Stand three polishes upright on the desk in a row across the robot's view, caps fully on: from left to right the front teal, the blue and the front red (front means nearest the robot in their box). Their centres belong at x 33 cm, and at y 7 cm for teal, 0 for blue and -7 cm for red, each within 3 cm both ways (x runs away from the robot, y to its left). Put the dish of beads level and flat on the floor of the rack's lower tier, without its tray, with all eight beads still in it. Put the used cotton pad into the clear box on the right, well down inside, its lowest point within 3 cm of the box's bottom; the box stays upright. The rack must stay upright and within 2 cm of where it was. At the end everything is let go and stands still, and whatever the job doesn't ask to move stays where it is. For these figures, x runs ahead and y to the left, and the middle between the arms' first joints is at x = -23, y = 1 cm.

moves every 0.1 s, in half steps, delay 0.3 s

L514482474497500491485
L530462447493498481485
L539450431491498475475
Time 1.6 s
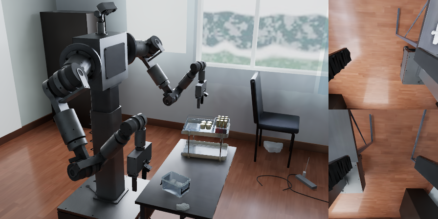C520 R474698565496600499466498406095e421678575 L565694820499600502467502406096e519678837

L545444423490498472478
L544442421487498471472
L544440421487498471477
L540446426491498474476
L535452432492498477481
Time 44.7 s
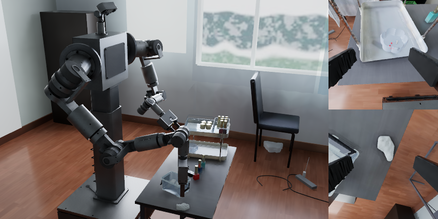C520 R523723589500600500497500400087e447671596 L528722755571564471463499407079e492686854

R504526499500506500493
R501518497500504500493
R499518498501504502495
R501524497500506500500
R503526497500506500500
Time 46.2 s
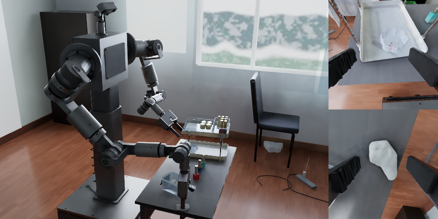C520 R525741587500600500485500401068e445672598 L528722755571564471463499407079e492686854

R500510500
R500504500500502500495
R500502500500502500495
R500500500500500500493
R500500500500500500493
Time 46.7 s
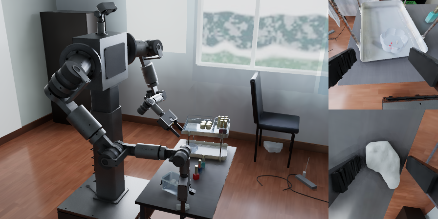C520 R525744587500600500485500401065e445672598 L528722755571564471463499407079e492686854

R500500500500500500493
R500500500500500500493
R500500500500500500493
R500500500500500500493
R500500500500500500493
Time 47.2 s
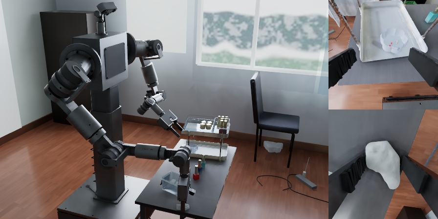C520 R525744587500600500485500401052e445672598 L528722755571564471463499407079e492686854

R500500500500500500493
R500500500500500500493
R500500500500500500495
R500500500500500500495
R500468500500502500507
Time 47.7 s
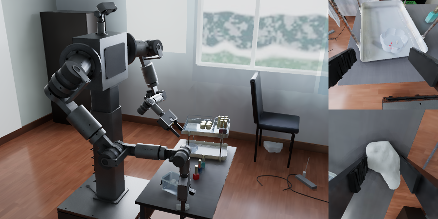C520 R525744587500600500485500401044e445672598 L528722755571564471463499407079e492686854

R500436500
R502426499500518500500
R502422499500532500500
R503428501499530498500
R504436501499528498500
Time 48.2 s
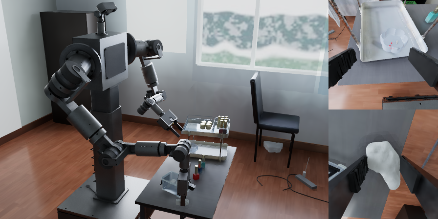C520 R524733587499600500478499403044e446671598 L528722755571564471463499407079e492686854

R503466501500516500500
R503494501
hold
hold
hold
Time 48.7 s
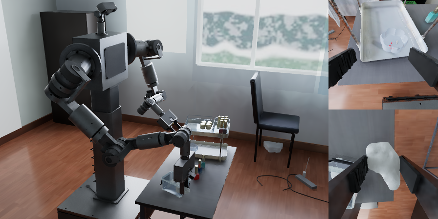C520 R525721588499600499460499408045e449669601 L528722755571564471463499407079e492686854

R498500520500504500500e496504514
R491506571500514500500e490512548
R483508625500524500500e481518583
R475504651502528499500e474516600
R473500639502526499500e472512595
R478500593502516499500e480506562
R491498535e491502522
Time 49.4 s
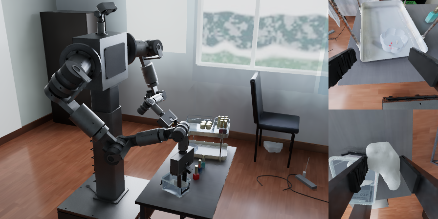C520 R522721611500600500444500417045e447671612 L528722755571564471463499407079e492686854

R498500507
hold
hold
hold
R498512501
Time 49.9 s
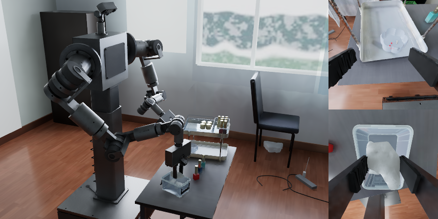C520 R519721622500600501438500421045e443673623 L528722755571564471463499407079e492686854

R496524501
R494526502498502501500
R496518501
R498518501
R500526500
R498528501
R498518501
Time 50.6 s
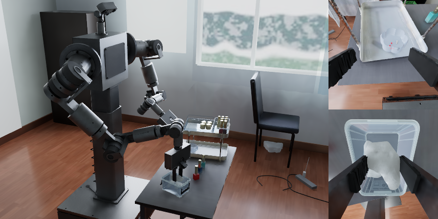C520 R518727622500600499438500422045e441674623 L528722755571564471463499407079e492686854

R500518500
R500526500
R497528499
R497518499
R500518500
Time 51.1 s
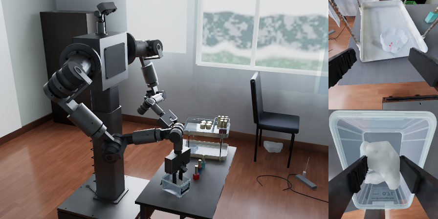C520 R518734622500600499438500422045e440675623 L528722755571564471463499407079e492686854

R500526500
R498526501
R498518501
R500510500
R500508500
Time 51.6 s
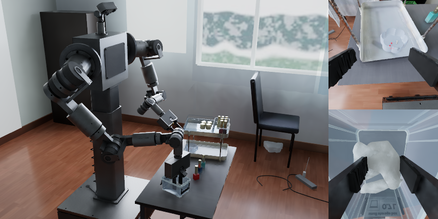C520 R518740622500600499438500422045e439675623 L528722755571564471463499407080e492686854

R500504500500500500514
R500500500500500500507
hold
hold
hold
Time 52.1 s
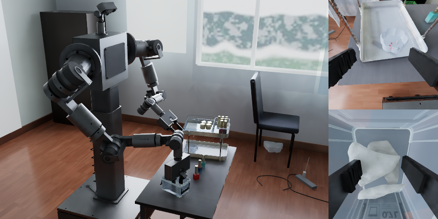C520 R518742622500600499438500422053e438676623 L528722755571564471463499407080e492686854

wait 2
R500484500
R500466500
R500448500
R500436500
R503434501
